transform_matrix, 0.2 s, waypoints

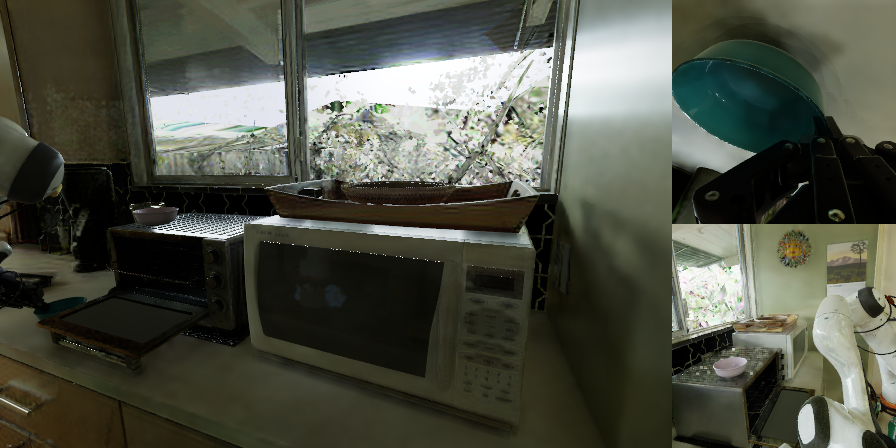R 376 571 36, 63 3 -77, -42 85 -31, 4. Camera 33 -579 428, 85 48 -19, 49 -87 -2
matrix: -0.652 -0.418 0.633 0.376 -0.519 0.854 0.029 0.571 -0.553 -0.310 -0.774 0.036; gripper: 0.004

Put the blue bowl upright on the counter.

matrix: -0.649 -0.408 0.642 0.388 -0.480 0.875 0.071 0.586 -0.591 -0.262 -0.763 0.039; gripper: 0.043
